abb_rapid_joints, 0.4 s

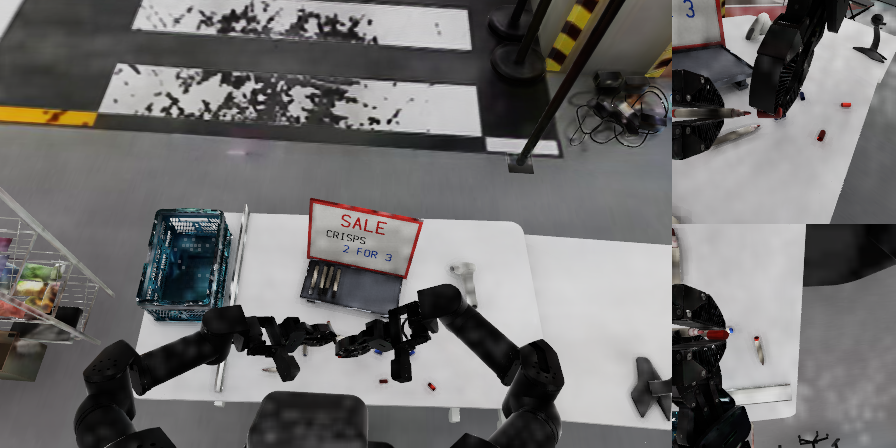R joints -52 -45 76 -77 46 -57 14, 338 -59 118, -14 73 -67, 10 68 72, 10. L joints -46 42 -84 -87 -27 -17 -15, 387 -24 90, 18 -77 -61, -49 47 -74, 10. Camera 35 -28 1380, 48 0 -88, 2 -100 2
T_ROB_R: MoveAbsJ [-51.7,-44.6,75.5,-77.2,46.2,-56.6,14.1], vmax, fine, tool0;
T_ROB_R: g_MoveTo 9.8;
T_ROB_L: MoveAbsJ [-46.4,42.3,-84.0,-87.5,-27.2,-16.8,-15.0], vmax, fine, tool0;
T_ROB_L: g_MoveTo 9.5;

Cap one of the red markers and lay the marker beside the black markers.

T_ROB_R: MoveAbsJ [-51.7,-44.6,75.5,-77.2,46.3,-56.6,14.0], vmax, fine, tool0;
T_ROB_R: g_MoveTo 0.0;
T_ROB_L: MoveAbsJ [-46.5,42.4,-83.8,-87.9,-27.4,-16.4,-15.1], vmax, fine, tool0;
T_ROB_L: g_MoveTo 0.0;
